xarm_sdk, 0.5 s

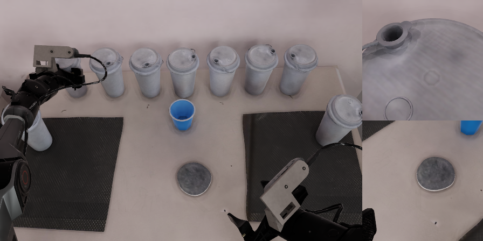R 196 -131 203, 57 51 -65, 67 -74 0, 93. L 618 329 98, 78 -8 -62, -10 -100 0, 74. Camera -2 -14 848, 52 2 -86, -1 -100 -3
right.set_servo_cartesian([196.5, -131.3, 203.2, -179.8, -49.7, 41.7])
right.set_gripper_position(840)
left.set_servo_cartesian([618.1, 328.6, 97.8, 180.0, -51.8, -5.6])
left.set_gripper_position(673)

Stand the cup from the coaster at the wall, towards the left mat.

right.set_servo_cartesian([196.5, -131.3, 203.2, -179.9, -49.7, 41.9])
right.set_gripper_position(850)
left.set_servo_cartesian([615.7, 325.2, 94.6, 178.5, -51.3, -4.9])
left.set_gripper_position(850)
